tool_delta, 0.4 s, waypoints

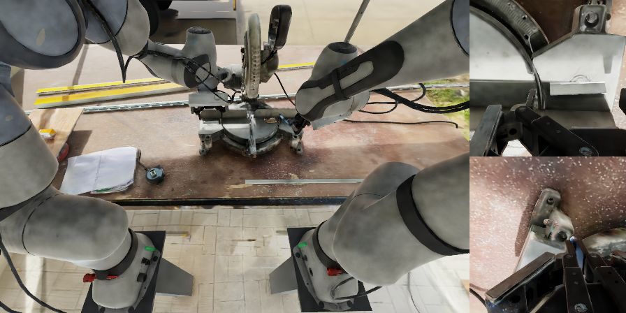R 246 579 548, -5 99 12, -91 0 -42, 8. L -104 590 630, 0 100 0, -100 0 -6, 88. Camera 705, 0 81 59, 100 1 0

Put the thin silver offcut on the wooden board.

R501501502500500500492 L499504507500500500501
